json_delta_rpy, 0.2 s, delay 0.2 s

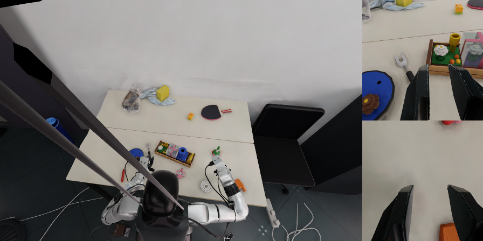R 279 -287 70, 50 -7 -86, 43 -84 32, 35. L 297 132 106, 95 -18 -26, -19 -98 0, 21. Camera -119 -57 1012, 62 3 -79, 8 -100 3

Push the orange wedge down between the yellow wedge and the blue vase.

{"right": {"position": {"x": -28.3, "y": -38.8, "z": -12.3}, "rotation": {"roll": 7.6, "pitch": 1.7, "yaw": 1.7}, "grip": 0.43}, "left": {"grip": 0.25}}
